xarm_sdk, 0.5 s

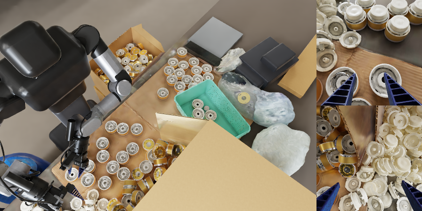R 434 -330 213, 77 19 -61, 25 -97 1, 103. L 265 -247 83, 27 -69 -67, -93 -36 0, 50. Camera 732 -133 1288, -30 34 -89, 75 66 0
right.set_servo_cartesian([433.8, -330.0, 213.2, 178.8, -52.4, 15.4])
right.set_gripper_position(850)
left.set_servo_cartesian([264.7, -247.0, 82.6, -179.9, -48.0, -69.1])
left.set_gripper_position(408)

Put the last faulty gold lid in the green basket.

left.set_servo_cartesian([265.5, -246.0, 56.8, -179.7, -48.1, -69.2])
left.set_gripper_position(115)
